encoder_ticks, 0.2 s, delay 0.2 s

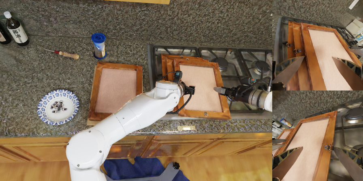R joints 38 -18 -49 -80 116 37 16, 583 -355 125, 65 43 -63, 18 -89 -42, 85. L joints 0 -72 -3 -79 -132 29 36, 606 -163 120, 52 -56 -64, -43 -83 36, 85. Camera 151 199 878, 50 -14 -86, -10 -99 11
2480,1848,1492,1137,3372,2473,2230,85,2049,1234,2014,1153,550,2378,2463,85

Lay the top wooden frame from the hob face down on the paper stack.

2486,1843,1497,1123,3392,2483,2213,85,2047,1221,2010,1147,538,2373,2477,85
